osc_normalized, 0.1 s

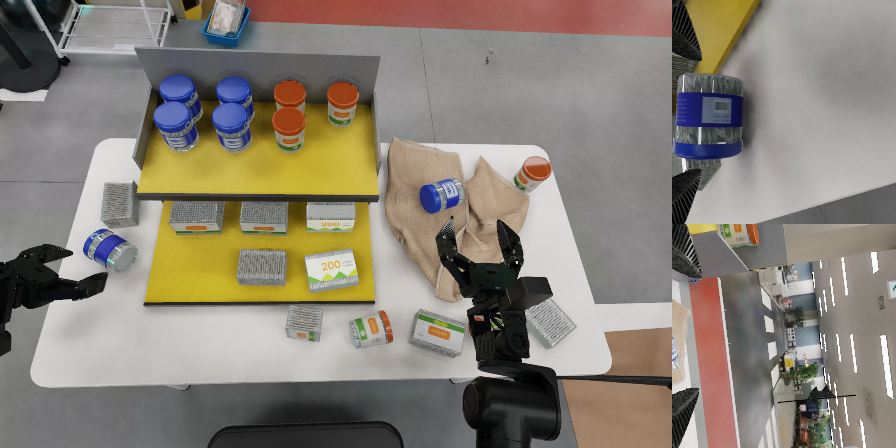R 503 -311 210, 100 0 0, 0 -99 -15, 95. L 462 440 55, 59 -35 -73, 50 87 -2, 93. Camera 149 -2 866, 44 -6 -89, -2 -100 6

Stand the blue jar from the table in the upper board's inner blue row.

[0.000, 0.000, 0.000, 0.000, 0.000, 0.000, -1.00, 0.041, -0.020, -0.029, 0.003, 0.012, -0.006, -0.96]
